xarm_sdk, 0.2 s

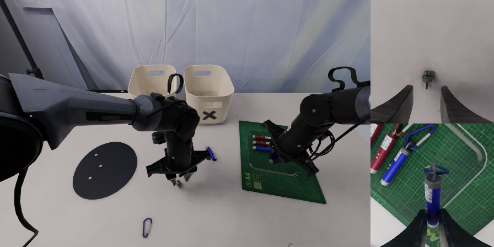R 300 -260 77, 22 0 -97, -87 -46 -20, 12. L 256 15 46, -2 1 -100, 32 -95 -2, 29. Camera -9 1 493, 74 -1 -68, -1 -100 0
right.set_servo_cartesian([300.3, -260.2, 77.0, -168.5, -6.1, -63.2])
right.set_gripper_position(101)
left.set_servo_cartesian([256.1, 14.9, 45.9, -179.0, 0.7, 18.8])
left.set_gripper_position(245)

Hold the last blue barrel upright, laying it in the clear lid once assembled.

right.set_servo_cartesian([320.3, -275.8, 84.9, -168.4, -2.4, -74.3])
right.set_gripper_position(0)
left.set_servo_cartesian([256.3, 14.3, 45.7, -178.9, 0.5, 18.5])
left.set_gripper_position(239)
